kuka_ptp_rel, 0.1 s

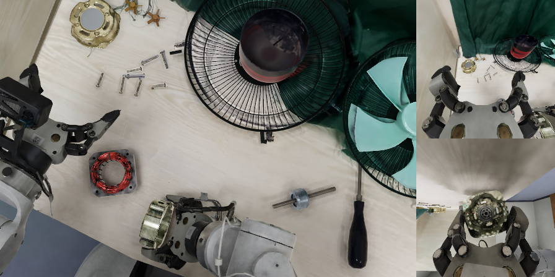R joints -92 -79 53 -111 100 50 -62, 199 78 45, -1 64 -77, -100 -1 1, 94. L joints 127 -78 -92 -135 80 -2 -14, 354 242 214, 95 -14 -27, -15 -99 -2, 120. Camera 236 4 926, 15 5 -99, 32 -95 0

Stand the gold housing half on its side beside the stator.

R: PTP_REL {A1 -0.03, A2 0.14, A3 -0.25, A4 0.16, A5 -1.18, A6 -0.05, A7 0.88}
R: GRIP(53.6)
